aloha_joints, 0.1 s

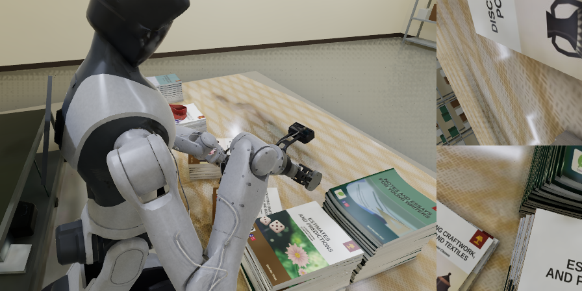R joints -69 -48 83 -136 -57 25 80, 454 -241 317, 81 11 -57, 16 -99 3, 121. L joints -115 60 141 -99 143 -31 -9, 448 37 71, 62 -51 -59, -46 37 -81, 120. Camera -58 -752 853, 35 76 -54, 91 -42 0
[-2.007, 1.044, 2.453, -1.732, 2.487, -0.536, -0.164, 1.00, -1.201, -0.842, 1.447, -2.372, -0.993, 0.432, 1.390, 1.00]

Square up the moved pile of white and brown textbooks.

[-2.000, 1.026, 2.465, -1.725, 2.493, -0.530, -0.153, 0.99, -1.201, -0.842, 1.447, -2.372, -0.993, 0.432, 1.390, 1.00]
